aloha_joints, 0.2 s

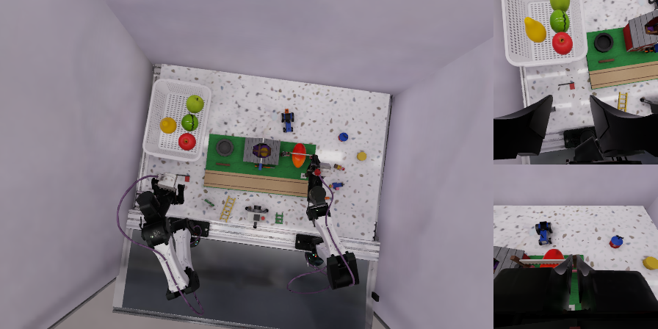R joints 20 78 29 38 19 4, 388 -216 147, 98 2 -18, 2 -100 0, 6. L joints 26 47 62 -61 24 23, 205 338 238, 75 -9 -66, -12 -99 0, 67. Camera 274 52 1429, 4 1 -100, 13 -99 -1
[0.454, 0.822, 1.077, -1.062, 0.425, 0.396, 0.78, 0.351, 1.354, 0.499, 0.662, 0.324, 0.076, 0.07]

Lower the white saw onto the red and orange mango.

[0.454, 0.822, 1.077, -1.062, 0.425, 0.396, 0.77, 0.353, 1.360, 0.493, 0.668, 0.323, 0.076, 0.00]
